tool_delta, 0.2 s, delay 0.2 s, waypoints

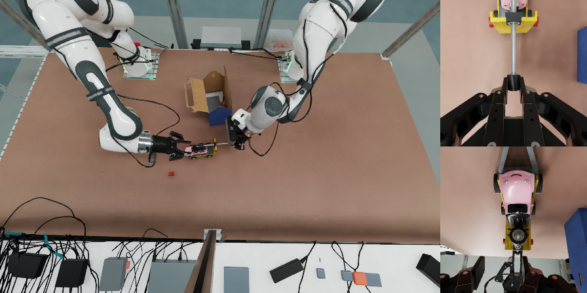R -145 783 256, 85 53 7, -9 2 100, 52. L 72 830 301, -32 95 -2, -11 -1 99, 20. Camera 932, 1 95 32, 100 -1 0

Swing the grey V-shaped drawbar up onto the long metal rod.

R551516469496541498501 L500500500500500500480
